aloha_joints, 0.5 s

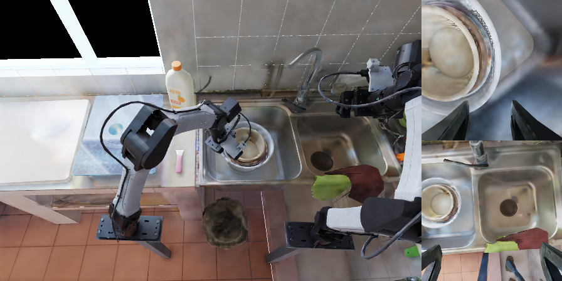R joints -13 77 98 -84 -6 -12, 276 -354 489, 48 0 -88, 1 -100 1, 98. L joints -42 121 86 -43 7 89, 311 1 195, 6 -21 -97, -74 64 -19, 43. Camera -157 31 1011, 52 2 -85, 4 -100 -1
[-0.737, 2.119, 1.500, -0.759, 0.121, 1.547, 0.44, -0.221, 1.341, 1.718, -1.461, -0.102, -0.202, 1.00]

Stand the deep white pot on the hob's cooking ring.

[-0.757, 2.173, 1.548, -0.759, 0.144, 1.626, 0.41, -0.221, 1.341, 1.718, -1.461, -0.102, -0.202, 1.00]
